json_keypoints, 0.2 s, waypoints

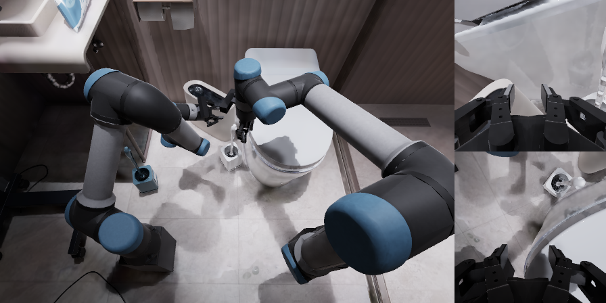R 360 -45 532, -7 -6 -100, 91 -42 -3, 55. L 605 70 348, 41 -73 -54, -89 -22 -39, 36. Camera -160 20 1291, 50 1 -86, 1 -100 0
{"right": {"points": [368.0, -38.1, 651.8, 326.2, -29.9, 533.6, 393.9, -61.0, 531.0]}, "left": {"points": [555.0, 157.8, 412.2, 579.6, 63.6, 336.7, 629.6, 75.7, 358.7]}}

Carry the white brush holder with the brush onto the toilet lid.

{"right": {"points": [441.5, 4.4, 617.2, 395.9, -0.1, 500.2, 465.7, -26.6, 497.8]}, "left": {"points": [482.4, 163.1, 343.7, 504.0, 67.1, 269.5, 555.5, 86.0, 281.2]}}
